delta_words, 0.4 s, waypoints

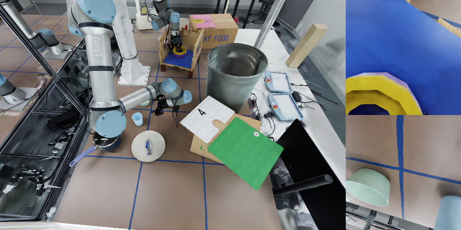R -149 869 678, -79 57 22, -6 29 -95, 88. L 18 857 1324, 0 100 -2, -97 -1 -25, 39. Camera 991, 0 82 57, 100 0 0

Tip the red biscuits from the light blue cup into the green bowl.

R left 48 down 27 near 61 tipnear 17 ccw 10 tipleft 5 close 1 L left 1 down 1 near 1 tipaway 0 open 11
